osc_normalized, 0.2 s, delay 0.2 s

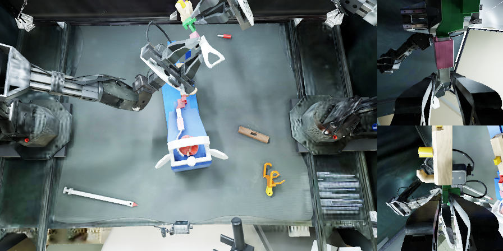R 178 -45 341, -7 81 -58, -39 -56 -73, 8. L 93 -51 358, 36 -73 58, 32 68 66, 18. Camera -198 -18 812, 25 -1 -97, -2 -100 1

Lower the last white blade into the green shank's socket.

[0.000, 0.000, 0.000, 0.000, 0.000, 0.000, 1.00, -0.008, 0.000, 0.002, 0.000, 0.000, 0.000, 1.00]
